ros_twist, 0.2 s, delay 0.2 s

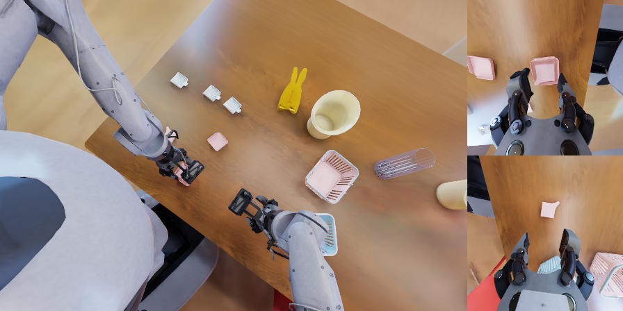R 289 -185 101, -8 41 -91, 98 20 0, 65. L 199 80 77, 4 -34 -94, -99 -14 1, 50. Camera 223 -144 847, 18 18 -97, 73 -68 1

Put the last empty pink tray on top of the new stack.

right_twist: {linear: {x: 0.000, y: 0.000, z: 0.000}, angular: {x: 0.00, y: 0.00, z: 0.00}}
right_gripper: {position: 0.066}
left_twist: {linear: {x: 0.115, y: 0.023, z: -0.012}, angular: {x: 0.01, y: 0.00, z: -0.15}}
left_gripper: {position: 0.065}
